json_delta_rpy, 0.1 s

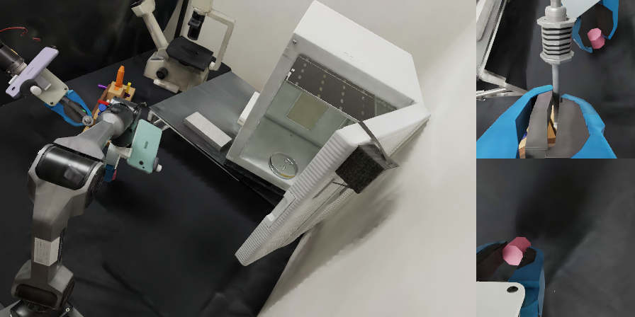R 346 -93 55, 12 7 -99, -84 -53 -14, 26. L 376 45 146, 40 -73 -56, -83 -3 -55, 5. Camera -174 -509 867, 74 13 -66, 47 -80 37

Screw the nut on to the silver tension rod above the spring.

{"right": {"position": {"x": -3.0, "y": 3.2, "z": 14.3}, "rotation": {"roll": 1.8, "pitch": -1.6, "yaw": 0.4}, "grip": 0.06}, "left": {"grip": 0.00}}
